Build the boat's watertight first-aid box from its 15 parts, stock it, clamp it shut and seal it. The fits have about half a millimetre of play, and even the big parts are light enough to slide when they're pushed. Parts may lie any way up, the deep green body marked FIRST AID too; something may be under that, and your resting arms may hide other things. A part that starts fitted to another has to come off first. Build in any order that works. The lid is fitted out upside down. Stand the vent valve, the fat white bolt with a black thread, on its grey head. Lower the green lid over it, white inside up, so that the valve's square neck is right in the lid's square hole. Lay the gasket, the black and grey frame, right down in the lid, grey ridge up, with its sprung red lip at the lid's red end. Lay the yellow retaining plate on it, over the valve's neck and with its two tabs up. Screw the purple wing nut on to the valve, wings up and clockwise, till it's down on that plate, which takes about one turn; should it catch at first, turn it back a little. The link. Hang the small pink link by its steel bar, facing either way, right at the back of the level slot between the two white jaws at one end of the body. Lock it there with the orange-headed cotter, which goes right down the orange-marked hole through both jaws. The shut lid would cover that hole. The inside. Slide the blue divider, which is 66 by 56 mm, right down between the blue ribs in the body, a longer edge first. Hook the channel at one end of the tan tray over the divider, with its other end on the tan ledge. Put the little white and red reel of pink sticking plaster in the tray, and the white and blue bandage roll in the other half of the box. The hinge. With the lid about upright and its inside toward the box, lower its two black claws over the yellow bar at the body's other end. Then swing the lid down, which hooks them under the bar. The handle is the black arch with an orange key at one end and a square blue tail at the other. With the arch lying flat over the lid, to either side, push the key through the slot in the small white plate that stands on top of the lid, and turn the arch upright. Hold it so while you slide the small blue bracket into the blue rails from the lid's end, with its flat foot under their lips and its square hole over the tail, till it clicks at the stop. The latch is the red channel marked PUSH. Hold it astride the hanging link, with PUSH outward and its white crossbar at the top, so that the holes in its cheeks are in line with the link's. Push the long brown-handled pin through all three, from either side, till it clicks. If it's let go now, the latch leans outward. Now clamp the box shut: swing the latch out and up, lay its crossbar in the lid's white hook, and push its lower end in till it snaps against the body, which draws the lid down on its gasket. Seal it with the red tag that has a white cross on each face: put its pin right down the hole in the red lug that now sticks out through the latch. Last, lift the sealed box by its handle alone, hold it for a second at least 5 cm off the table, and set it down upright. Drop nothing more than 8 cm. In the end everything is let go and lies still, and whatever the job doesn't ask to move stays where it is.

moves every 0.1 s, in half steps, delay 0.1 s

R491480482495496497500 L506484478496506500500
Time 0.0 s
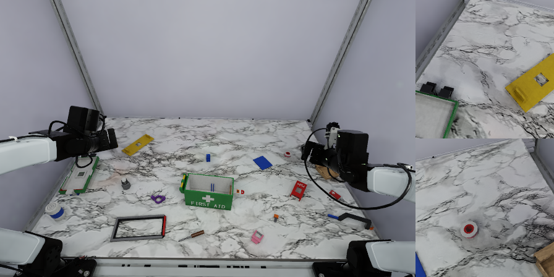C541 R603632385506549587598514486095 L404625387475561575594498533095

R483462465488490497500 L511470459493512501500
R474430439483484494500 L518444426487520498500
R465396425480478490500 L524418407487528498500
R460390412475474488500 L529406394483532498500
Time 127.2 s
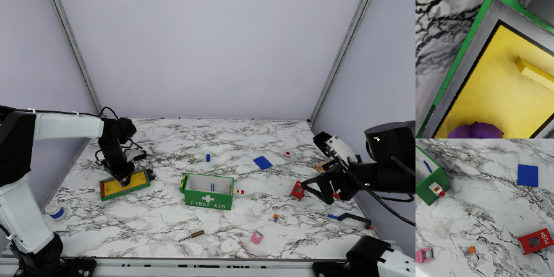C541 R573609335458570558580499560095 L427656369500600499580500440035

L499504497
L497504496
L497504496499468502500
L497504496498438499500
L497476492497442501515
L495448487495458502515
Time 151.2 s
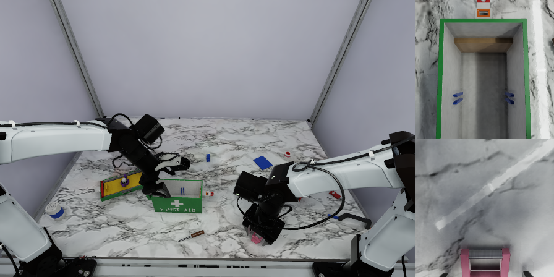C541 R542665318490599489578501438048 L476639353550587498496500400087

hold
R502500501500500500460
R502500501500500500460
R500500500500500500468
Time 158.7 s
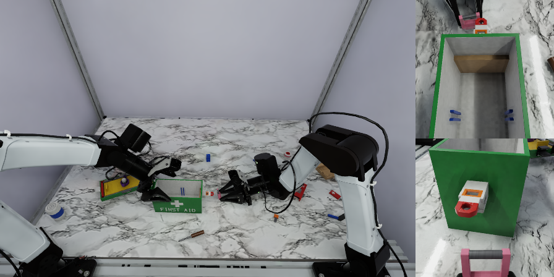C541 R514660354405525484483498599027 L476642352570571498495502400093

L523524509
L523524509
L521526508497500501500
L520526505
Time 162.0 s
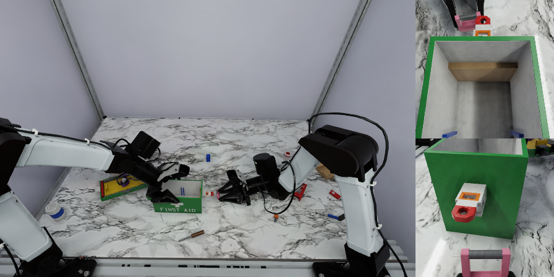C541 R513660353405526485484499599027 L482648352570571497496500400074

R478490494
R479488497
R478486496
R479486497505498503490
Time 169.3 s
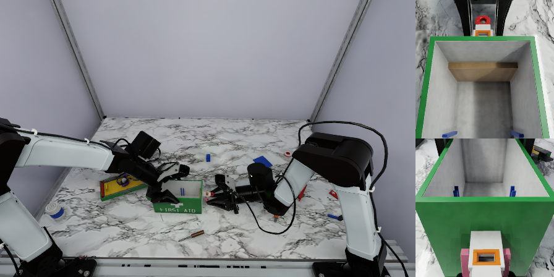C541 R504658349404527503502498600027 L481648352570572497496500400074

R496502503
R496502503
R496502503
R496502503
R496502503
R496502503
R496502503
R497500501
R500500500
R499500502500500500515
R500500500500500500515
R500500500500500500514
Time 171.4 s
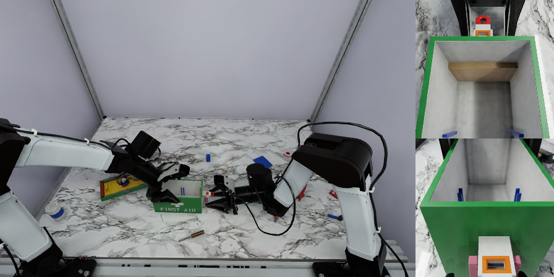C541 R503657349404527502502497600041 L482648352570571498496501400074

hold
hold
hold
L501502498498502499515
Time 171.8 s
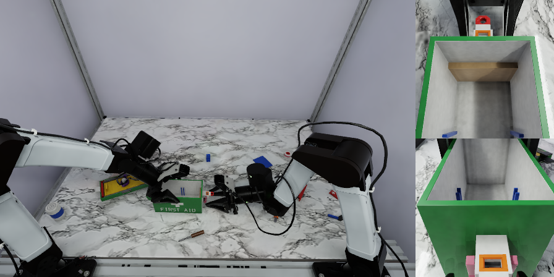C541 R503657349404527503502497600041 L482648352570571498496501400074

L501502498498502499515
L501502498498502499514
L497504496
L495508496
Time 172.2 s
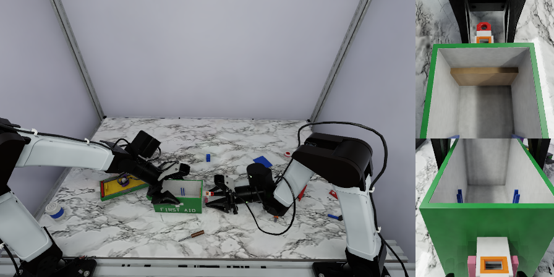C541 R503657349404526502502497600041 L482647353571570498495502400087

L495508496
L495508496
L495506496
L495504497
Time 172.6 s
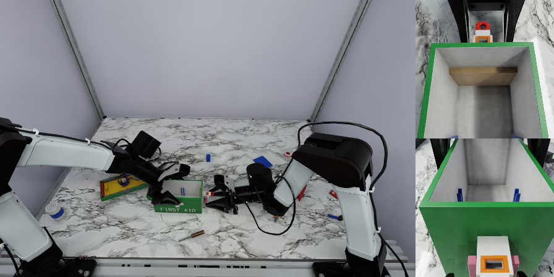C541 R503657349404527502502498600041 L482648352571570497495501400087

L495502497
L496502498
hold
hold
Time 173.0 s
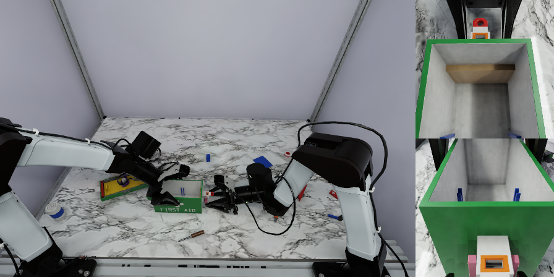C541 R503657349404527502502498600041 L482648352570571496495499400087

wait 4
R522494500 L487492498
R547488500 L475484497499500502500
R556488494493512497500 L461470497
R557494483485522490500 L453452497
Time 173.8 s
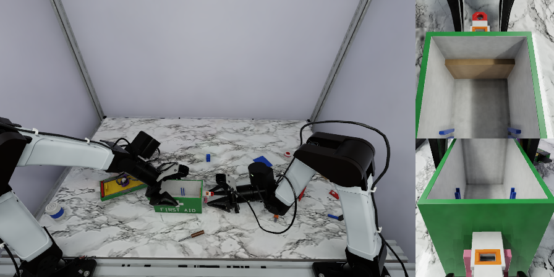C541 R506656350404526503503498600041 L480649352569572496495498400087

R546500473478532485500 L458440500
R543508479473542483500 L465440503506500496500
R546514482469548481500 L479460497
R552520489468552478500 L486480491
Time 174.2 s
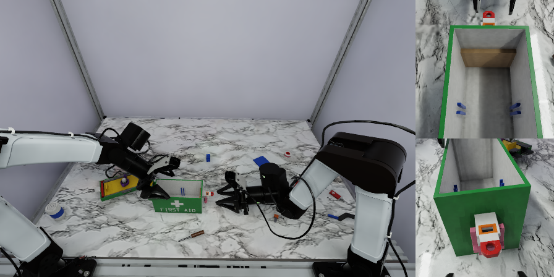C541 R512653347406531513516505599041 L474641354570572498497500400087

R554522493467556477487 L494490490
R556524494467556477487 L497490492
R560528491465556476491 L498488495
R562534490464556474500 L498488495
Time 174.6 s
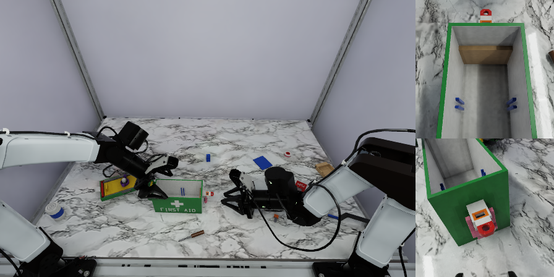C541 R517651346412539529537516592028 L473641353569572497496500400087

R568540488464558474500 L497488496
R570542485465558472500 L499492497
R574548484463558471500
R576550485462558468500
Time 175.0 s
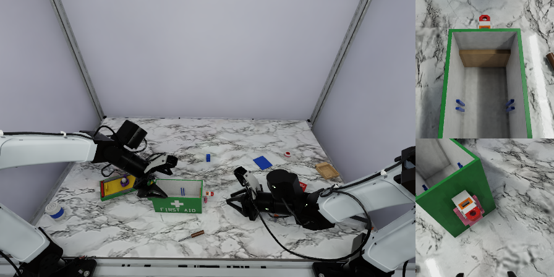C541 R523649344423549541557525578028 L473639353570571498496501400087

R577546488464558469500 L498504499
R572538488466558470500 L498504499
R568524493468558474500 L498504499
R566520492470558475500 L498504499
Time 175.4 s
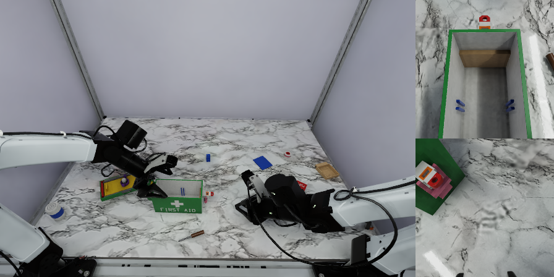C541 R530653340439564546576530558028 L473639353570571498496501400087

R569520491471558473500 L498504499
R570520487472558471500 L499504497
R572518488474556472500 L499504497
R573516486474556472500 L499504497
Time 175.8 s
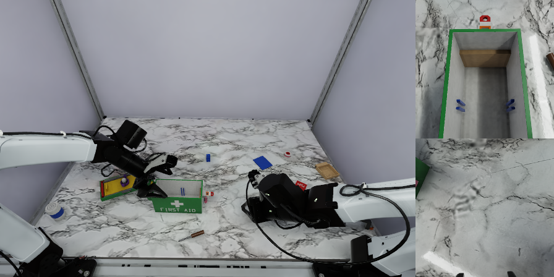C541 R536653338456576548589530534028 L473639353570571498496501400087

R576514485474556472500 L499504497
R574512484474556472500 L499504497
R577514484474556470500 L499504497
R579520483474556467500 L499504497
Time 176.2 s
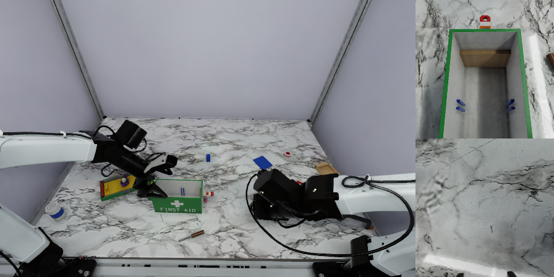C541 R542652336472585545596527508028 L473639353570571498496501400087

R583520480472554466500
R578518480474550467500
R566514483481538471500
R561514485483534474500
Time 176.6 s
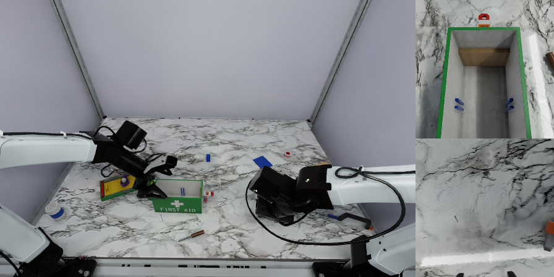C541 R550652334491593536597517481028 L473639353570571498496501400087

R556514485484530477500
R553512488484528477500
R548510488484526477500
R541510489489518481500
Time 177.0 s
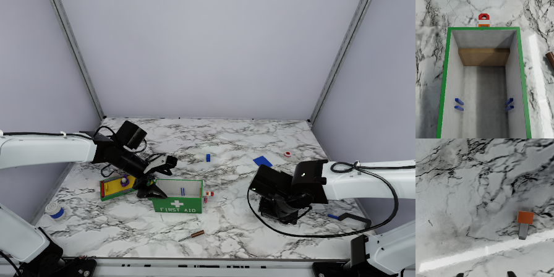C541 R554653332499595530594511468028 L473639353570571498496501400087

R541508489489518481500
R542508487487520481500
R541506489487520481500
R536508490491514482500
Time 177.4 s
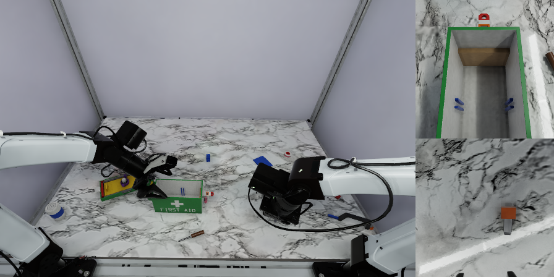C541 R556652331503596526592507461028 L473639353570571498496501400087

R533510491493508483500
R528510491496506485500
R527508495496504485500
R525508494498504486500
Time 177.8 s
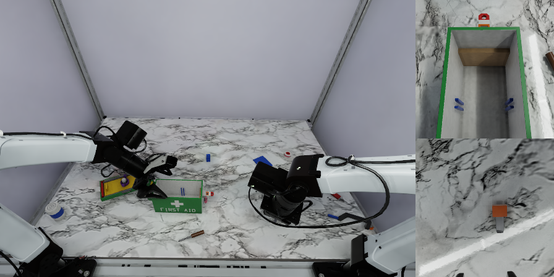C541 R557653331506597524590505457028 L473639353570571498496501400087

R524508496498502486500
R521506497498502486500
R518504500501500489500
R512500503501500494500
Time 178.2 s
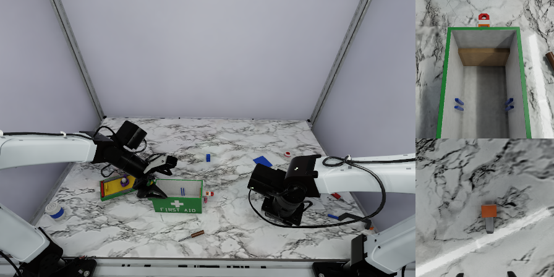C541 R559654330510597521590500456028 L473639353570571498496501400087

R506498505
R502498505
R500498504
hold
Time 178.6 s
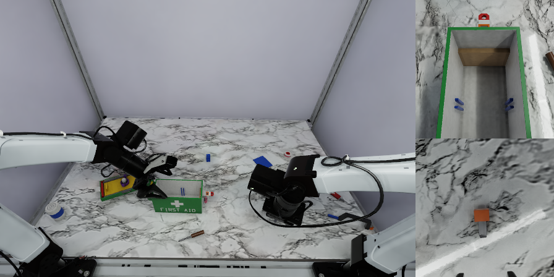C541 R560654330512597521590498456028 L473639353570571498496501400087

hold
hold
R494514508503494504500
R491530514505488504500
R491530514505488504500
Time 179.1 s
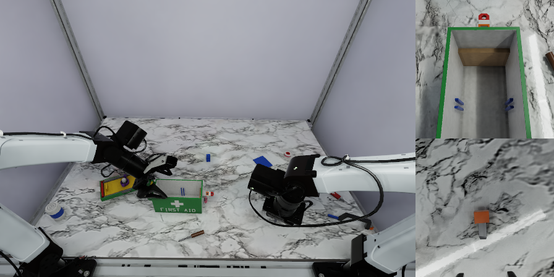C541 R560654331512597522590499456028 L473639353570571498496501400087

R499542511503490504500
R505546507500492500500
R507540503
R505538503
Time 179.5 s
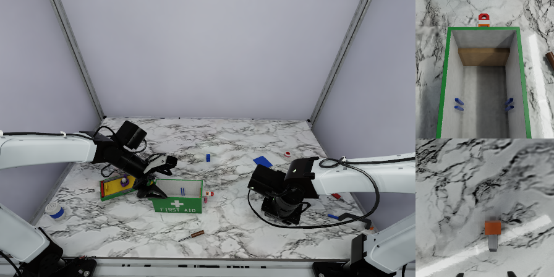C541 R559657333510597524591501459028 L473639353570571498496501400087

R504536502
R506538501
R507538499
R510536498
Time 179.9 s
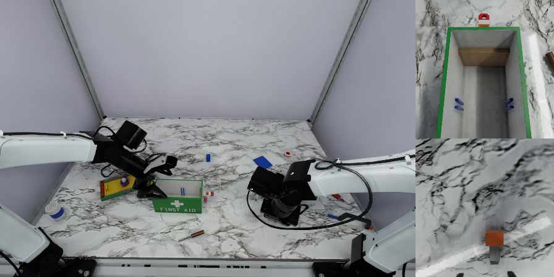C541 R560660334510597524592501460028 L473639353570571498496501400087

R510534498498498499500
R511532496
R508526497
R507522495
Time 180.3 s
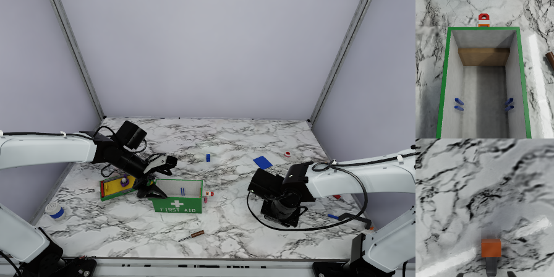C541 R560663334510597524592500460028 L473639353570571498496501400087

R505520494
R508518493
R508518493
R509518491
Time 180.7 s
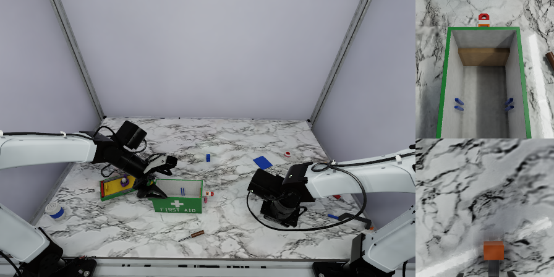C541 R560663334510597524592501460028 L473639353570571498496501400087

R506516492
R503510495
R498504499
hold
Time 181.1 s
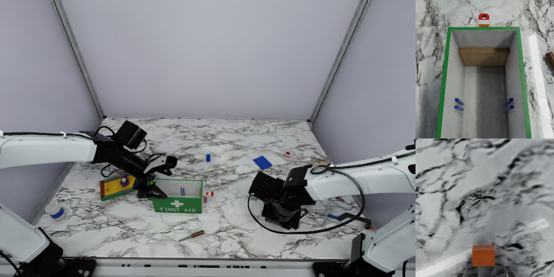C541 R562665333511597523592499461028 L473639353570571498496501400087

hold
hold
hold
hold
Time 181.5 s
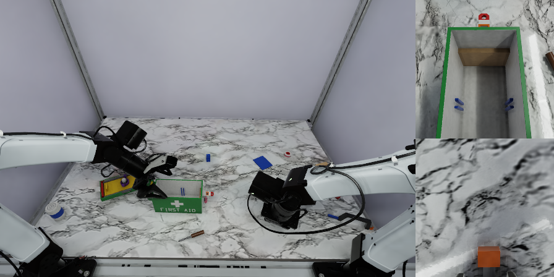C541 R561666334510597524592500461028 L473639353570571498496501400087

R502500496
R503500495
R503500495
R503500495
R500500496498500499473
R500500496498502499473
R500500496498502499487
R502500496498502499494
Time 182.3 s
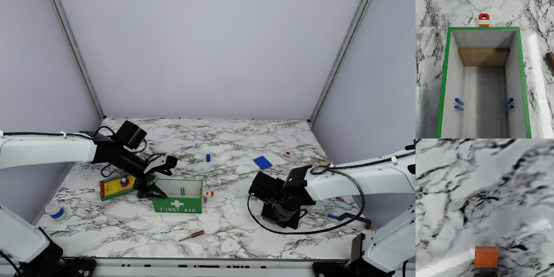C541 R561666334510597524592500461007 L473639353570571498496501400088

R502500496498502499494
R502500496498502499494
hold
hold
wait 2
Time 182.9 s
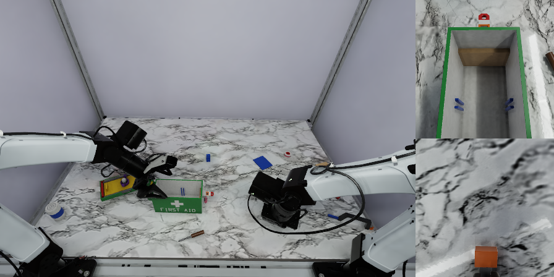C541 R561666334510597524592500460007 L473639353570571498496501400088

R501478498 L506484501492494503460
R501456498500498500494 L512470499485486504460
R476442504508488506494 L518450500476476508460
R447432519522476519494 L526436501468470511472
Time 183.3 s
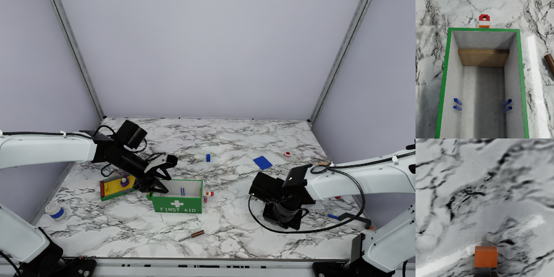C541 R563664332513597521592497460007 L474638352570572497499497400046

R423434525529468527494 L526432501464464516479
R415438528535460528494 L522442500458460518492
R408440536538460532494 L518460495452456521500
R400436543543458534494 L514474494449456524500
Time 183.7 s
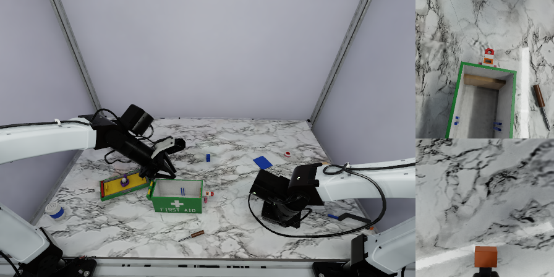C541 R556658331502596528596506472007 L479626353569573497512485402022

R398434546546458538494 L513478495450456525500
R398432546548458539494 L515476496451456523500
R399432545548458539494 L515474496453456524500
R403434540547458536494 L516474494453456524500
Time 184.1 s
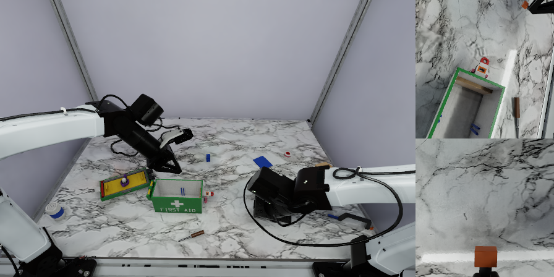C541 R545652334482590539597522493007 L483621353564577494531467411022

R401434539547458536494 L516476494453456524500
R400428537548458539494 L514478494453456524500
R400424538547458540494 L514480494453456524500
R398418537548458543494 L514482494453456524500
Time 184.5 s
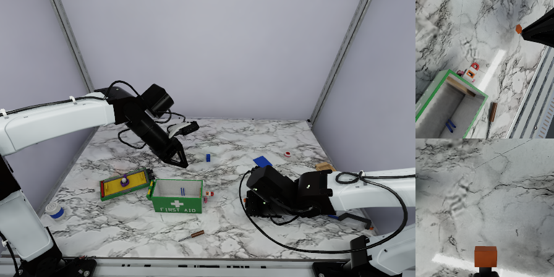C541 R534648338465581546594532515007 L487616353560580490549454426022

R395414534547456545494 L514486494453456524500
R394412531546456547494 L512490493455456525500
R393412529545456546494 L513496491455458525500
R399416529544458543494 L513498491457460524500
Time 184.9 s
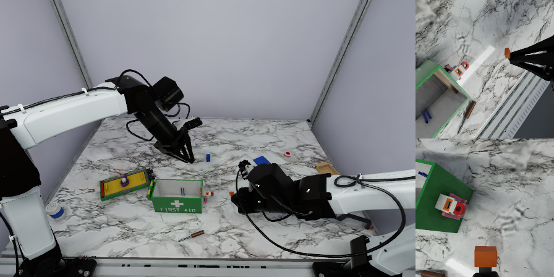C541 R523642340445568548583541538007 L491613353556581485565445447022

R422426525537468538494 L506502492466470519500
R431426523536472535494 L503506490473476516500
R438426519533474533494 L500506491478480514500
R442428519531476533494 L503502493481484511500
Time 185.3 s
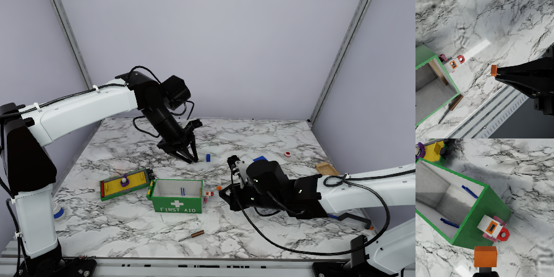C541 R513638342431557545572544554007 L493613352553583481575444465022

R449432518529480532494 L507500495483486507500
R456432517526484528494 L504502495486490506500
R461432517526486528494 L501502494488494506500
R464434516525488527494 L501500494491498505500
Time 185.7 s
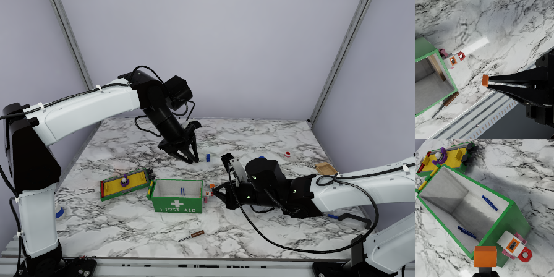C541 R508636343424550541564545563007 L493613352552583480579445473022

R463434518525488527494 L501500494494498504500
R464434516525488527494 L503500495
R465432517525488527494 L502500496
R470432517523492526494 L502500496
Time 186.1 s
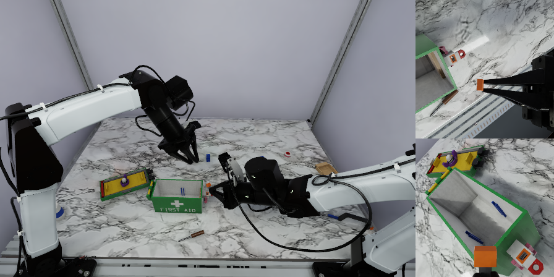C541 R506636343421546539559545567007 L493613352551583479579445475022

R474434517520494523494
R477436516518496522494
R480438515518498522494
R481438517518498522494
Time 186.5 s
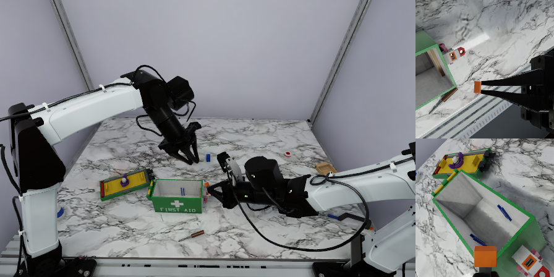C541 R505635343419545538557545569007 L493613351550583478580445475022

R481438517519498520494
R483444516516498519494
R483450512512500517494
R485458508511500514494
